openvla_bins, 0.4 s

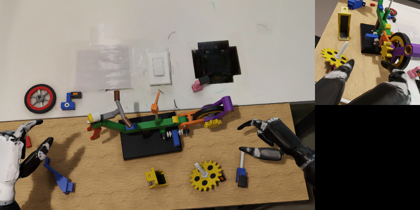R 213 85 999, -90 11 42, -7 -99 11, 43, tips 16 82 171, 14 139 190, 6 91 124, -8 97 116, -31 110 118. L -245 58 851, 68 -56 47, -28 -79 -54, 40, tips -12 92 164, -12 153 170, -3 110 116, 11 112 111, 35 114 109. Camera 1118, 0 -35 -94

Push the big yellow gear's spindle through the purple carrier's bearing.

120 161 123 165 151 115 83 128 129 128 128 125 128 128 128 128 128 128 128 128 128 128 128 128 128 128 128 128 125 128 128 128 128 128 128 128 128 128 128 128 128 128 128 128
